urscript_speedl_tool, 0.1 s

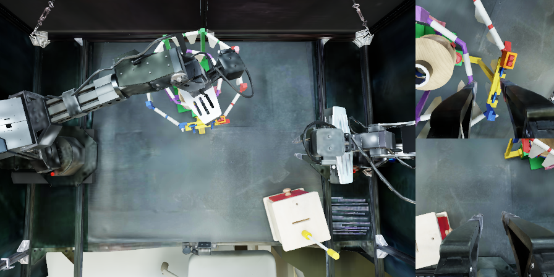R 224 554 28, -56 83 -3, -3 1 100, 24. L 7 602 137, 28 96 -8, 45 -20 -87, 29. Camera 857, 2 100 9, 100 -2 0

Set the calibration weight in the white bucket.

speedl(in_tool([0.003, -0.051, 0.002, 0.15, 0.07, -0.18]), a=5) # right
rq_move(158) # right
speedl(in_tool([-0.006, -0.027, -0.017, -0.07, -0.04, -0.31]), a=5) # left
rq_move(132) # left
